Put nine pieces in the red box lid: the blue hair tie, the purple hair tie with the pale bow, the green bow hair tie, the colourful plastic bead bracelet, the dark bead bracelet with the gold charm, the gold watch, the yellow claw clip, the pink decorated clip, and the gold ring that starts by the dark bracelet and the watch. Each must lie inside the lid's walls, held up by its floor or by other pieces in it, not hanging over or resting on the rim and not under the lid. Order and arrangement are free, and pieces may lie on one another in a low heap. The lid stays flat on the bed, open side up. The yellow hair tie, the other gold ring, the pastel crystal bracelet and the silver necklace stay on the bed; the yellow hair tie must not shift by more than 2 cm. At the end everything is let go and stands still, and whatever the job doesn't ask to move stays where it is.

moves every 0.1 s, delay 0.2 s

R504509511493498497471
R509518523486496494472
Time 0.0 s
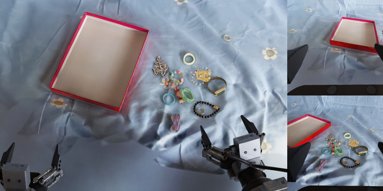C562 R549703342471527592596503529099e594680187 L444704326504525597600501496099e439681165

R509507522492497495479
R509509522491497495495e523510539
R509520524485496494500e530510553
R509509522491497495500
R507511521491497495500
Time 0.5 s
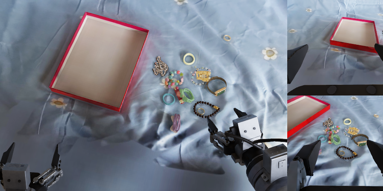C562 R552711350469548582594502534071e602683201 L444704326504525597600501496099e439681165

R508520523485496494500
R510514521490496493500e570453569
R511517520489496492500e548450567
R508523522485495493500
R513513522491497493500
